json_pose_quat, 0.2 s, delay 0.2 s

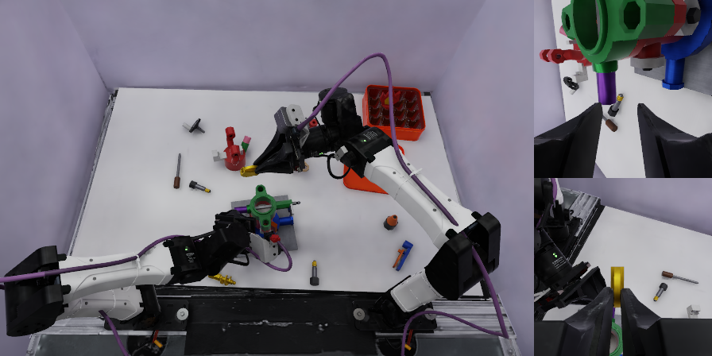R 241 27 330, -22 96 -17, 96 24 12, 6. L 209 88 129, 74 -39 -56, -63 -9 -77, 32. Camera -166 15 965, 51 0 -86, 0 -100 0
{"right": {"position": [0.241, 0.027, 0.330], "rotation": [0.478, -0.438, -0.626, -0.433], "gripper": 0.006}, "left": {"position": [0.209, 0.088, 0.129], "rotation": [0.164, -0.589, 0.656, -0.442], "gripper": 0.032}}

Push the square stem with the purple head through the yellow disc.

{"right": {"gripper": 0.000}, "left": {"position": [0.215, 0.076, 0.140], "rotation": [0.184, -0.572, 0.659, -0.451]}}
